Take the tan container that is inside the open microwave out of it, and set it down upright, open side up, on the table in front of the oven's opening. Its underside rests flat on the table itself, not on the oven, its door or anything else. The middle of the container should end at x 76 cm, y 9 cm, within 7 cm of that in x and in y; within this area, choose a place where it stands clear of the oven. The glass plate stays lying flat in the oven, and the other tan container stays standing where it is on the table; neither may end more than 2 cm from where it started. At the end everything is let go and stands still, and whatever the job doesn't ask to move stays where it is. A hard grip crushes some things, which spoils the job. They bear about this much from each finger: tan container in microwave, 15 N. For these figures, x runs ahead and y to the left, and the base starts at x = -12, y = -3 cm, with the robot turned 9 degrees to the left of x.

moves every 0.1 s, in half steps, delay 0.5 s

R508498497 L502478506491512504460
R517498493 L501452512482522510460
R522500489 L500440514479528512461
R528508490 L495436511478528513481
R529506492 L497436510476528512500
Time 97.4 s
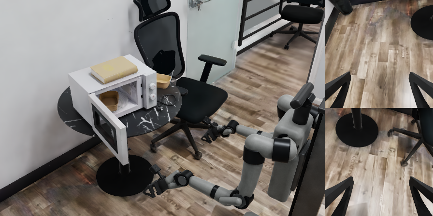C534 R566850690446566552555480581089e656796614 L482847573430564532557524579089e586796514

R527502493 L497438510476528512500
R527502493 L495436511478528513500
R526502492 L497438510478528513500
R527502493e518510480 L498438511478528513500
R526502492e518510480 L498438511476526512500
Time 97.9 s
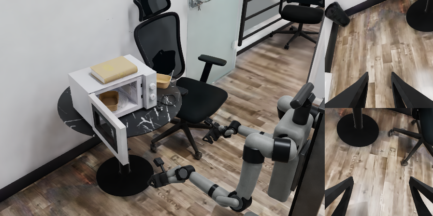C534 R569849688445566552554480582089e659798612 L484837576432564536569539562034e582792507

R525504490 L495436511476526512500
R521504488 L496432512478528513500
R522502489 L495432511478528513500
R525502490 L496434512479528512500
R526502492 L498434514480528514500
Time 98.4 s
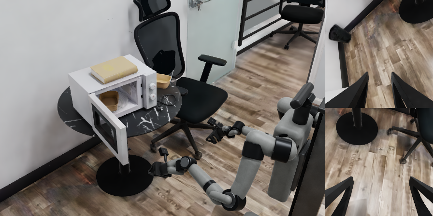C534 R574848687446565553555479581089e664799610 L485824581436565540577555534034e572781499

R525504490 L498432514479528515500
R525504490 L500434514478528513500
R525502490 L499432516479528512500
R525502490 L498436514481526511500
R521502492 L498446511484522512500
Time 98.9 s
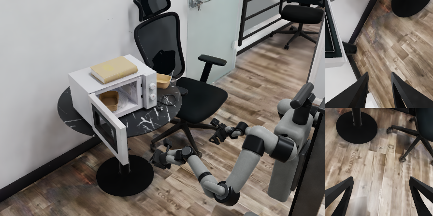C534 R578847684446565553555480581089e668801607 L486810584440568543576565503034e563767494

R517504493 L499456508487518509500
R512502496 L501474504492510506500
R510502498 L500478503493508505500
R510502498 L502480503492508503500
R512502496 L501476504492510503500
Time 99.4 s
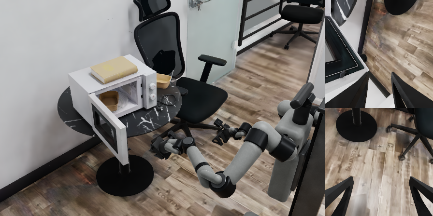C534 R583847682446565553555480581089e673801604 L487796588444570544566570473034e558753492

R512502496 L498474504493508505500
R510502498 L498480501493508505500
R509502496 L501482502494508502500
R509502496 L500482503494508502500
R509502499 L497486500495504503500
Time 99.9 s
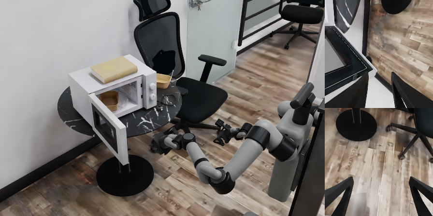C534 R584847681446565553555480581089e674801603 L488791590446571544560570462034e557747492

R507504500 L498494497
R504502499 L498498494
R504502499 L498496497
R504502499 L497496495
R504502499 L498496497
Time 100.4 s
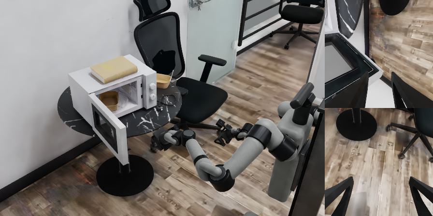C534 R586847681446565553555480581089e676801603 L488787592447572545556570455034e556744492

L498496497
L499496498
hold
hold
hold
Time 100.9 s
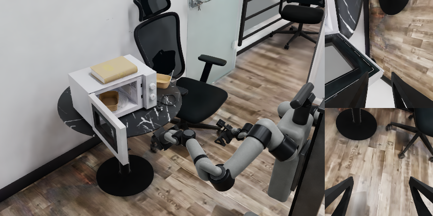C534 R586847681446566553555480581089e676801603 L488787592447572545555569454034e556744492

B505500497
B510500495
B515501494
B518501495
B520501494
B520502494
B520502494
B520502494
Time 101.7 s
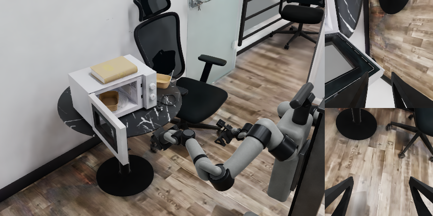C534 R586847681446566553555480581089e675801603 L487786592447572544555569454034e556743493

B519502494
B519502494
B519502493
B519502493
B519502494
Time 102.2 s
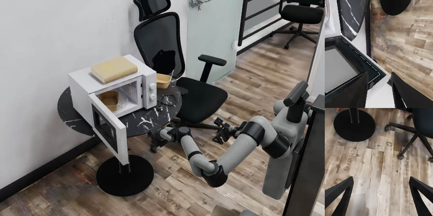C534 R583847685447566554556480580089e671801606 L483786598447572545554569453034e550743497

B520502494
B520502494
B520502494
B520502493
B519502493
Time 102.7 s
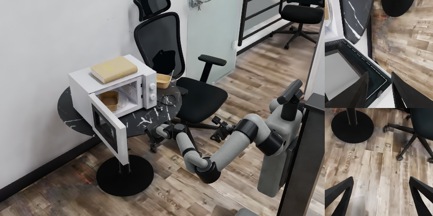C534 R580847690448566555558480579089e667801609 L479786604448572546554569452034e544743502

B519502494
B519502494
B519502494
B519502494
B519502494
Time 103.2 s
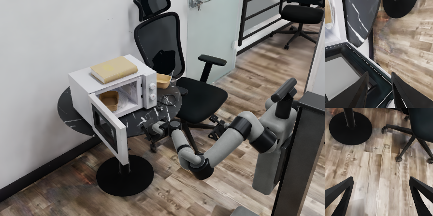C534 R577847694449566555559480578089e663801612 L475786610449572547553569451034e538743507

B519502494
B520502494
B520502494
B520502493
B520502493
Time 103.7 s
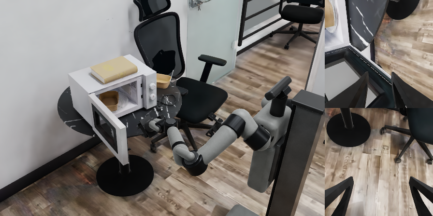C534 R575847698450566556560480577089e659801615 L471786616450572548552569450034e532743512

B519502494
B519502494
B519502494
B519502494
B519502494
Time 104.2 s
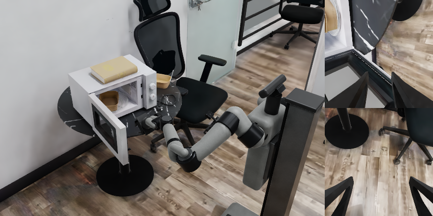C534 R572847703451566557562480576089e655801618 L466786622451572549551569449034e526743517

B520501494
B520501494
B520501494
B520501493
B519501493
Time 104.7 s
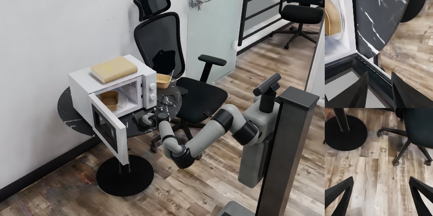C534 R569847707452566558563480575089e651801620 L462786628451572550550569448034e521743523

B519501494
B519501494
B519501494
B520501494
B520501494
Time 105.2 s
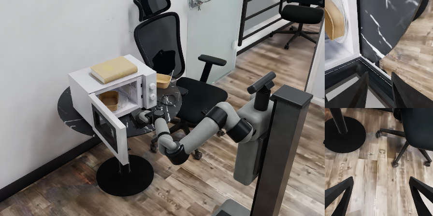C534 R567847711453566559564480574089e647801624 L459786635452572550549569448034e515743528

B520500494
B520500494
B519500493
B519501493
B519501494
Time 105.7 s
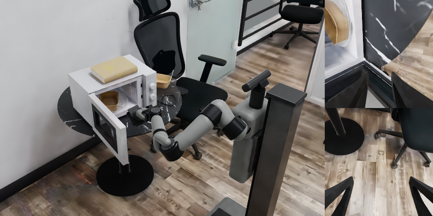C534 R564847716454566559565480573089e643801627 L455786641453572551549569447034e509743533

B519501494
B520501494
B520501494
B520501493
B520501494
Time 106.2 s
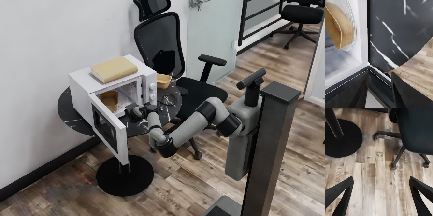C534 R562847721455566560567480572089e639801630 L451786648454572552548569446034e504743539

B520501494
B519500494
B519500494
B519500493
B519501493
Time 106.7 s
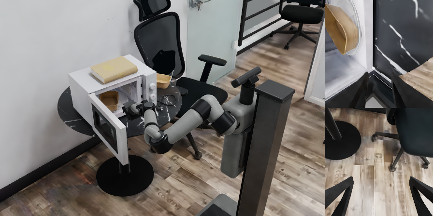C534 R560847725456566561568480571089e635801633 L448786654455572553547569445034e499743544

B520501494
B520501494
B520501494
B520501494
B515500495
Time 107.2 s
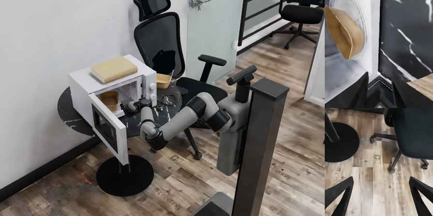C534 R558847730457566562569480570089e632801637 L445786661456572553546569444034e494743550

B510500497
hold
hold
hold
hold
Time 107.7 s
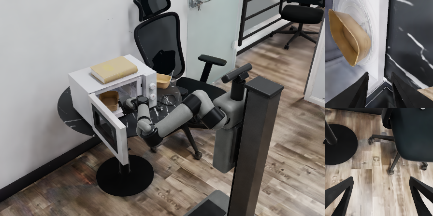C534 R556847735458566562570480568089e628801640 L441786667457572554545569444034e489743556

L484506526496502496500
L469510551491502492500
L480506545494502495500
L493500548497504494500
L483504547494504495500
L483506533496500496500
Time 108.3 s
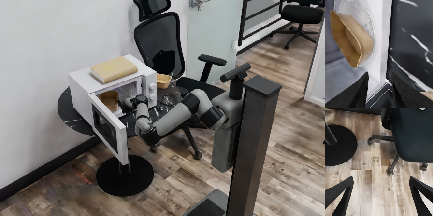C534 R555847736458566562570480568089e627801641 L441786669457572554545569444034e487743557

L488504530497502497500
L487506529496502496500
L487506523
L492506520497500497500
L495508517
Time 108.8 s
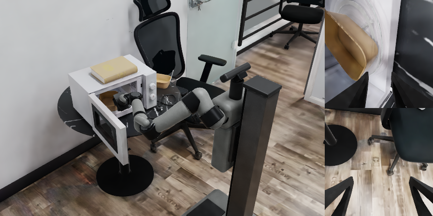C534 R555847736458566563570480568089e627801641 L433791678462579548549561438034e487746571

L495506517497502497500
L498504511
L496502510
L495506511499500499500
L492508512
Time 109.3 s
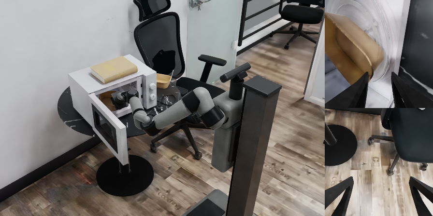C534 R555847736458566563570480568089e627801641 L430793683464582545550558435034e487747579

L496506513497500497500
L499500510
L502496507
L500496503
hold
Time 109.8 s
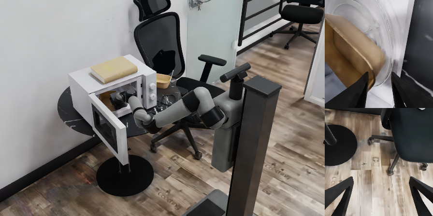C534 R555847736458566563570480568089e627801641 L429795685466583543551555434034e488747583

hold
L501498501501502501495
L501500501500502500495
L499502499500500500495
L499500499500500500495
